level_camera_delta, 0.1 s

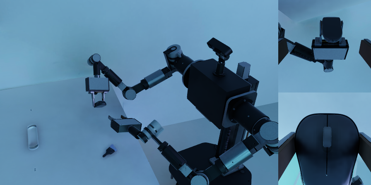R -251 1102 1483, 7 76 -65, 84 31 44, 57. L -131 1073 1319, -51 23 83, -85 -31 -43, 74. Base. Camera 1255, 0 56 83, 100 0 0

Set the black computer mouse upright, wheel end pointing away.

R493492512500500500495 L506492493500500500499 B500500500
